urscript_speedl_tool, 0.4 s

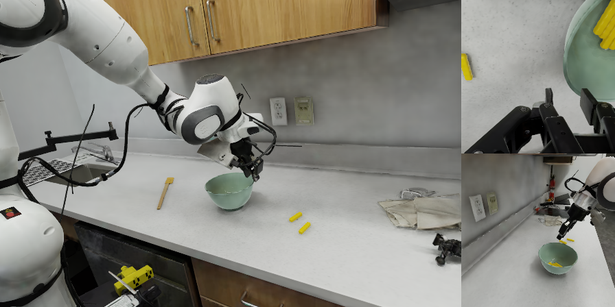R 14 350 810, 20 92 33, -65 -13 75, 34. Camera 473, -5 31 95, 99 15 0

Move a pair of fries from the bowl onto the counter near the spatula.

speedl(in_tool([0.069, 0.125, 0.001, -0.03, -0.01, 0.00]), a=5)
rq_move(157)
